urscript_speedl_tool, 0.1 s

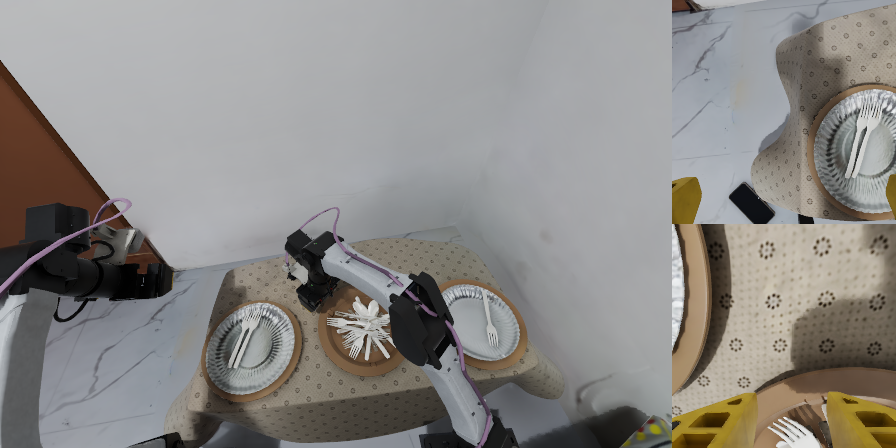R -66 721 392, -13 99 4, 62 5 78, 35. L -403 492 305, -4 88 46, 100 1 8, 94. Camera 795, -1 73 69, 100 2 0

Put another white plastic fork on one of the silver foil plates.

speedl(in_tool([-0.072, 0.036, -0.021, 0.00, -0.19, -0.53]), a=5) # right
rq_move(163) # right
speedl(in_tool([0.000, 0.000, 0.000, 0.00, 0.00, 0.00]), a=5) # left
rq_move(0) # left
